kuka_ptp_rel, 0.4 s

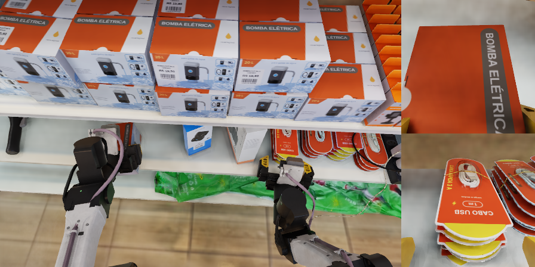R joints 16 83 12 59 23 0, 352 -197 38, 97 -13 -18, -12 -99 7, 94. L joints 13 68 44 -17 9 0, 348 287 76, 77 3 -64, 12 -99 10, 70. Camera 49 35 756, 47 3 -88, 6 -100 0

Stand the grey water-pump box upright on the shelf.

R: PTP_REL {A1 9.23, A2 -12.10, A3 0.61, A4 -18.46, A5 14.53, A6 5.37}
R: GRIP(94.0)
L: PTP_REL {A1 5.76, A2 -10.42, A3 -3.38, A4 -6.56, A5 20.72, A6 -25.48}
L: GRIP(28.8)
